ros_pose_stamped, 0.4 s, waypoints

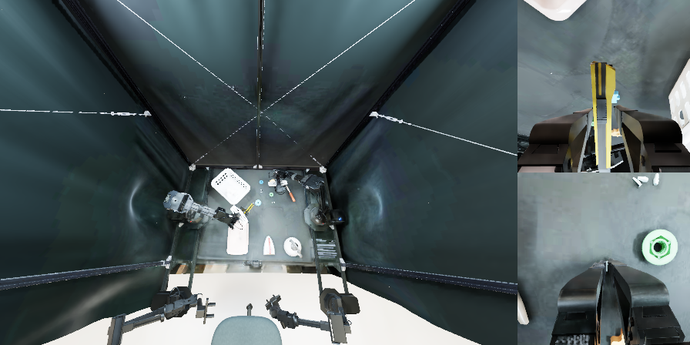R 204 -168 13, -44 -5 -90, -11 99 0, 1. L 18 73 107, 41 -40 -82, 70 71 0, 20. Camera -241 1 1259, 45 -1 -89, 1 -100 2
right_pose: {position: {x: 0.2044, y: -0.1678, z: 0.0127}, orientation: {x: 0.053, y: -0.972, z: 0.012, w: 0.227}}
right_gripper: {position: 0.0013}
left_pose: {position: {x: 0.0180, y: 0.0731, z: 0.1072}, orientation: {x: 0.361, y: 0.883, z: -0.115, w: 0.278}}
left_gripper: {position: 0.0200}

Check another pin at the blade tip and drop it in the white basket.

right_pose: {position: {x: 0.1677, y: -0.1301, z: 0.0886}, orientation: {x: -0.178, y: -0.956, z: -0.036, w: 0.229}}
right_gripper: {position: 0.0000}
left_pose: {position: {x: 0.0180, y: 0.0732, z: 0.1071}, orientation: {x: 0.361, y: 0.883, z: -0.115, w: 0.277}}
left_gripper: {position: 0.0000}
